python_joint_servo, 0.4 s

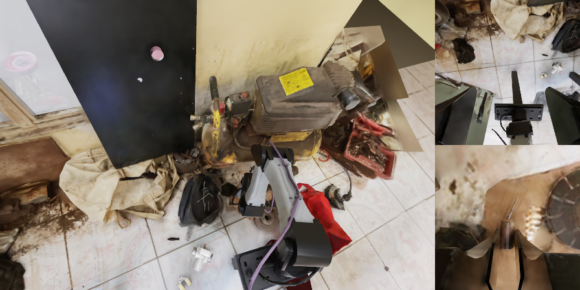R joints -18 204 78 77 14 14, 278 -349 36, 54 -42 -73, -60 -80 1, 18. L joints 11 86 111 -87 5 9, 281 277 768, 47 1 -88, 2 -100 0, 87. Camera 54 -5 1014, 42 -25 -87, -26 -95 14
right.servo_j([-0.306, 3.560, 1.369, 1.346, 0.239, 0.241])
right.gripper.move(0.018)
left.servo_j([0.198, 1.509, 1.939, -1.515, 0.085, 0.154])
left.gripper.move(0.087)

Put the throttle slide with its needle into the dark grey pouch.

right.servo_j([-0.271, 3.397, 1.087, 1.514, 0.163, 0.085])
right.gripper.move(0.000)
